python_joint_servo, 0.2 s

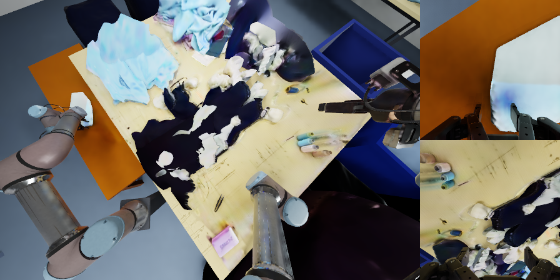R joints 44 -127 110 -94 -70 -42, 374 -450 704, 49 0 -87, -1 100 -1, 88. L joints 123 -7 40 -128 -93 126, 670 958 28, 10 -1 -100, 99 -5 10, 50. Camera 215 -16 1033, 23 -7 -97, -9 -99 5
right.servo_j([0.771, -2.216, 1.921, -1.645, -1.214, -0.734])
right.gripper.move(0.088)
left.servo_j([2.144, -0.118, 0.690, -2.230, -1.624, 2.196])
left.gripper.move(0.050)

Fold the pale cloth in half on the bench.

left.servo_j([2.144, -0.118, 0.693, -2.236, -1.625, 2.196])
left.gripper.move(0.046)
